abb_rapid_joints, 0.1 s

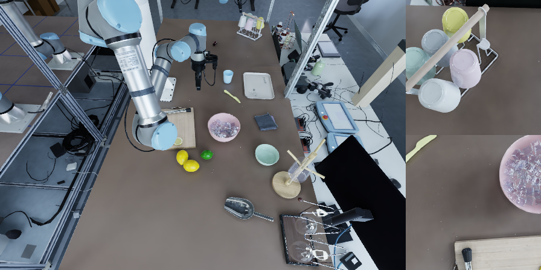R joints 40 -68 137 -122 116 56, 341 -272 286, 0 0 -100, 5 -100 0, 78. L joints -90 -101 -80 -108 -129 -17, 637 824 256, 25 9 -97, 7 -100 -7, 88. Camera 421 -1127 1002, -4 57 -82, 100 7 0
T_ROB_R: MoveAbsJ [40.0,-68.0,136.9,-121.7,116.3,56.3], vmax, fine, tool0;
T_ROB_R: g_MoveTo 77.9;
T_ROB_L: MoveAbsJ [-90.1,-101.4,-80.3,-107.9,-129.2,-16.6], vmax, fine, tool0;
T_ROB_L: g_MoveTo 88.0;

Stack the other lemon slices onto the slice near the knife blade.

T_ROB_R: MoveAbsJ [39.1,-69.6,136.5,-119.5,115.7,56.1], vmax, fine, tool0;
T_ROB_R: g_MoveTo 78.5;
